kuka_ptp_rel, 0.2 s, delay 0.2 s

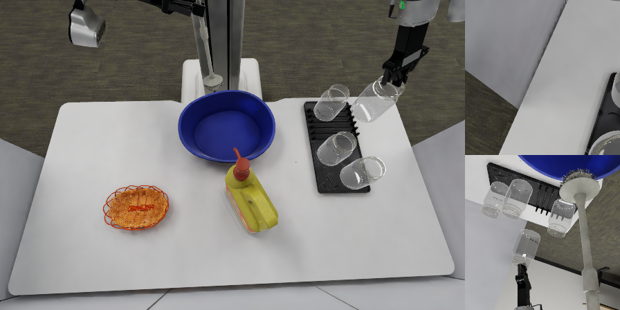R joints 13 78 -104 -104 122 65 85, 234 -32 366, -2 94 -35, -94 -14 -31, 15. L joints -20 -72 103 118 -39 -102 -60, 321 423 253, 30 36 -88, 42 -88 -21, 6. Camera 648 13 650, -36 3 -93, 4 100 2

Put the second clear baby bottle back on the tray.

R: PTP_REL {A1 -0.68, A2 1.90, A3 -0.06, A4 1.96, A5 -0.31, A6 0.02, A7 -3.62}
R: GRIP(0.0)
L: PTP_REL {A1 0.73, A2 -1.23, A3 1.62, A4 -1.28, A5 2.05, A6 1.90, A7 0.10}
L: GRIP(0.0)
